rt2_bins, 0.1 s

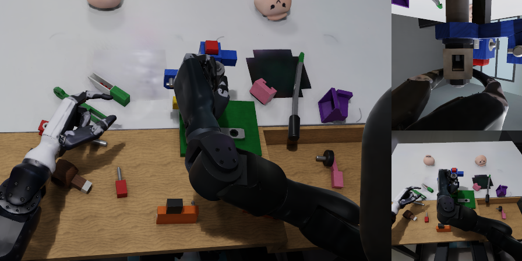R 514 35 229, 73 -64 -24, 66 75 1, 31, tips -3 93 169, -4 143 185, -16 93 120, -33 96 122, -55 97 120. L 488 220 158, 19 -98 -2, 97 18 15, 33, tips -1 109 159, 0 165 168, 8 104 106, 27 105 107, 46 109 110. Camera 3 195 849, 53 -16 -83, -9 -99 13

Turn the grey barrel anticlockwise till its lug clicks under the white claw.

0 128 128 127 128 128 140 255 128 128 128 128 128 128 128 128 128 128 128 128 128 128 128 128 128 128 128 128 128 150 128 128 128 128 128 128 128 128 128 128 128 128 128 128 128
